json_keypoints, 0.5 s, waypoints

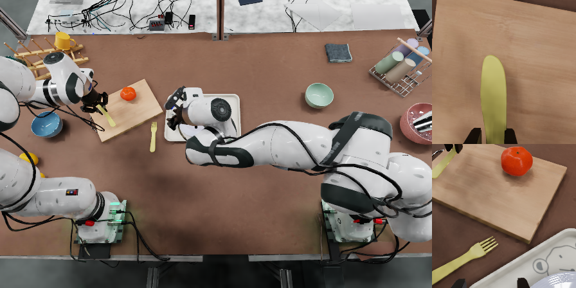R 350 210 199, 35 57 -74, 85 -52 1, 43. L 448 580 77, -2 -1 -100, 65 -76 -1, 21. Camera -97 20 1040, 36 1 -93, 0 -100 -1
{"right": {"points": [307.9, 141.2, 288.3, 323.0, 226.1, 199.0, 377.2, 193.2, 199.4]}, "left": {"points": [450.4, 580.3, 196.8, 461.4, 564.1, 76.7, 435.0, 595.1, 77.0]}}

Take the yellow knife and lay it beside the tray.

{"right": {"points": [308.0, 141.1, 288.2, 323.0, 226.0, 198.9, 377.4, 192.9, 199.2]}, "left": {"points": [411.0, 369.3, 269.3, 418.5, 364.1, 149.2, 402.3, 375.8, 149.3]}}
